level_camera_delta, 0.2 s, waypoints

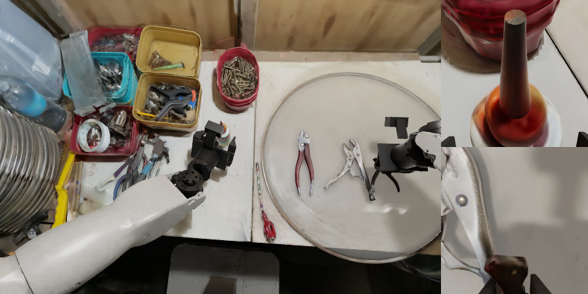R 386 702 152, -2 100 1, 100 2 -4, 21. L -44 701 245, 33 53 78, 92 0 -40, 72. Base. Camera 777, -6 96 29, 100 7 0

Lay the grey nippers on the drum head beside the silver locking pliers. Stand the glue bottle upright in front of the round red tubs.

R528500505500496499479 L501500500500500500501 B500500500
